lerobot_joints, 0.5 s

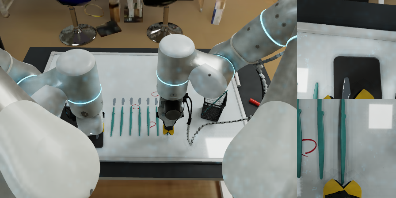R joints -140 43 -13 115 -72 58 148, 567 -64 26, -1 1 -100, -2 -100 -1, 6. L joints 127 57 36 121 83 63 41, 576 202 30, 0 0 -100, 0 100 0, 23. Camera 61 34 836, 64 -3 -77, -3 -100 1
{"right_j1.pos": -139.8, "right_j2.pos": 43.3, "right_j3.pos": -13.5, "right_j4.pos": 115.3, "right_j5.pos": -71.8, "right_j6.pos": 58.4, "right_j7.pos": 148.2, "right_grip.pos": 5, "left_j1.pos": 127.5, "left_j2.pos": 57.3, "left_j3.pos": 35.5, "left_j4.pos": 121.0, "left_j5.pos": 83.1, "left_j6.pos": 62.7, "left_j7.pos": 41.1, "left_grip.pos": 17}

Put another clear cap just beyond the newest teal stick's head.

{"right_j1.pos": -139.7, "right_j2.pos": 44.1, "right_j3.pos": -13.0, "right_j4.pos": 115.7, "right_j5.pos": -71.5, "right_j6.pos": 57.9, "right_j7.pos": 148.0, "right_grip.pos": 12, "left_j1.pos": 127.5, "left_j2.pos": 57.3, "left_j3.pos": 35.5, "left_j4.pos": 121.0, "left_j5.pos": 83.1, "left_j6.pos": 62.7, "left_j7.pos": 41.1, "left_grip.pos": 0}
